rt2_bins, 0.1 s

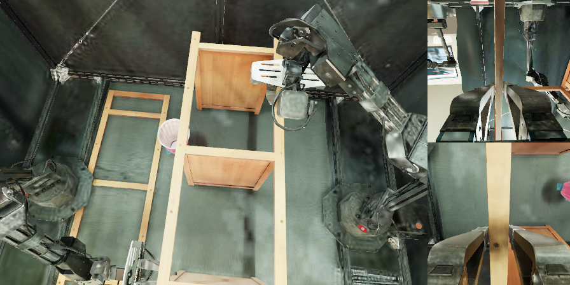R 189 -153 337, -7 0 -100, -1 100 0, 21. L -211 58 168, 4 -99 9, 100 4 1, 9. Camera -155 -27 890, 38 2 -93, 9 -100 1

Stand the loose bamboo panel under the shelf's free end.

0 128 128 128 128 128 128 255 127 128 128 128 128 127 144
